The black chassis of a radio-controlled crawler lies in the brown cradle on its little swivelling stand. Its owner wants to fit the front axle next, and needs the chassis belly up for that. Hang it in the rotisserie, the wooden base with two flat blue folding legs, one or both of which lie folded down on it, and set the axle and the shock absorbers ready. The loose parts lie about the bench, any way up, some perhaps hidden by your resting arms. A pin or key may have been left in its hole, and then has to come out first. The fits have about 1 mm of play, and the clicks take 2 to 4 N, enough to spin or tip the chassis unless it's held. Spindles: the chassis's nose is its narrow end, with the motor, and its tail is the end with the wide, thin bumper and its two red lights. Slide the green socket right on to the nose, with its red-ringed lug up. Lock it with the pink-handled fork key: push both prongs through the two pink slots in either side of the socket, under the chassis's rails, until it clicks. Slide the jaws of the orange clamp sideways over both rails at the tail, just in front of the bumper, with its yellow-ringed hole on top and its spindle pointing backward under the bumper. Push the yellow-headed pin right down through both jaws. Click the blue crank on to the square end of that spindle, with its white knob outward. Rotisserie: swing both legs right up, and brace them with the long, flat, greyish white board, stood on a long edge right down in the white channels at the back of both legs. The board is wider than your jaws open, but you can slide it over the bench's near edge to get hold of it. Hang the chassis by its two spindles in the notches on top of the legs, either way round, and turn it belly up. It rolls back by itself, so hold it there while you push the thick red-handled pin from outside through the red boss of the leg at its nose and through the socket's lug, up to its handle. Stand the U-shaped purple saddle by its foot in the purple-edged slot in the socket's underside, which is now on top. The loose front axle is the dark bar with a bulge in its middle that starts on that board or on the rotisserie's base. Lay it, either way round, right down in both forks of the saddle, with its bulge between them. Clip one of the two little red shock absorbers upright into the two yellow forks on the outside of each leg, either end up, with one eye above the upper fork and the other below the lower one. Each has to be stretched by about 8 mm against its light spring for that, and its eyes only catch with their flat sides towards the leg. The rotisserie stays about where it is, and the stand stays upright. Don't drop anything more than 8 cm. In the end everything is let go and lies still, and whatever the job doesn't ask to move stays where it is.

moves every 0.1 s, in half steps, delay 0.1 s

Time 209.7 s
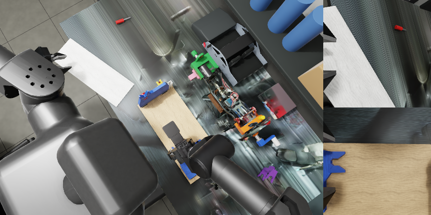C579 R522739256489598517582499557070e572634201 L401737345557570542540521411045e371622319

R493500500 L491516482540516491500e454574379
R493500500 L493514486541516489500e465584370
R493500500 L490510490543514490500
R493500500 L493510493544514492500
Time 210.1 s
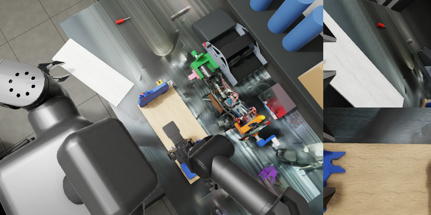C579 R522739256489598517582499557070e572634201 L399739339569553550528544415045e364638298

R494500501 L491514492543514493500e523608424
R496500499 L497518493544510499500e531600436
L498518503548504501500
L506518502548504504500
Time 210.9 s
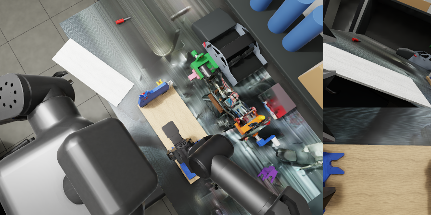C579 R521739256488598517582500557070e572634201 L400748333576520562513589456045e372665278

L520526492544498513500
L521526490543498512500
L520528489540498513500
L516524491529498510500
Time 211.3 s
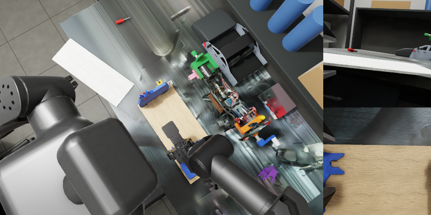C579 R521739256488598517582500557070e572634201 L404753331574506567503599487045e378672272

L512518493520498506500
L505508496511498502500
L501504498
hold
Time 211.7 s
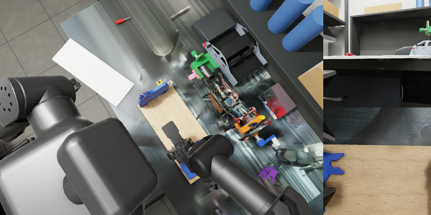C579 R521739256488598517582500557070e572634202 L406756330573500568500600500045e382676271

hold
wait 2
R498512503
R497524505
R496536507 L509500508
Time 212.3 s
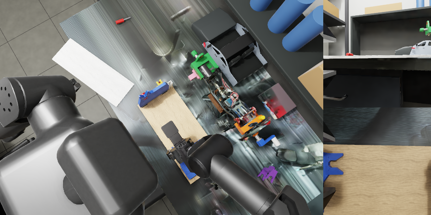C579 R521740256488598517582500557070e572635202 L406756330573500568500600500045e382677271

R496542507499502502500 L519500515
R494542505 L528498524
R497538505 L529498525
R496532502500500500484 L528498524
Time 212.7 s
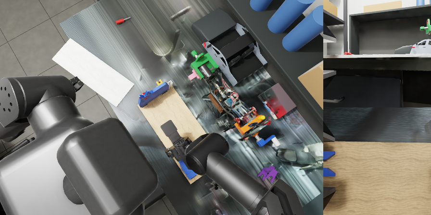C579 R520748258488598517582500557070e570640205 L410756333573501568499600500045e382677272

R498526503500502500484 L525500520
R499516502499502502460 L514500512501500498460
R502506501500500500460 L504498505501500498460e496496509
R503502499500500500460 L499500502500500500469e493494507
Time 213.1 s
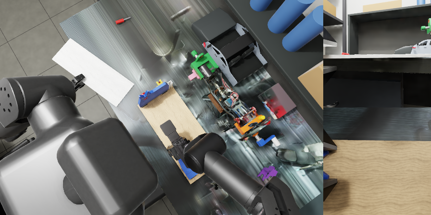C579 R519752258487598517583501556044e569643206 L414756336573500568500600500022e383678272

R501502498500500500460 L501500496499502502488
R501502498500500500460
R501502498500500500460
hold
